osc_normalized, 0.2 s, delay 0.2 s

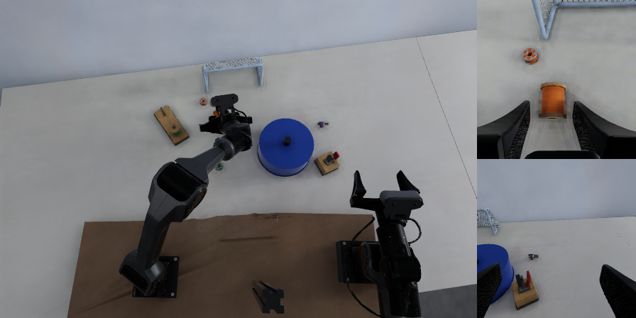R 187 -312 212, 96 -7 -27, -8 -100 -1, 100. L 462 80 36, 62 25 -75, 18 -97 -17, 46. Camera -11 44 991, 33 -1 -95, -7 -100 -1

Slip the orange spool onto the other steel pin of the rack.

[0.000, 0.000, 0.000, 0.000, 0.000, 0.000, -1.00, 0.002, 0.005, -0.013, 0.000, 0.000, 0.000, 0.06]
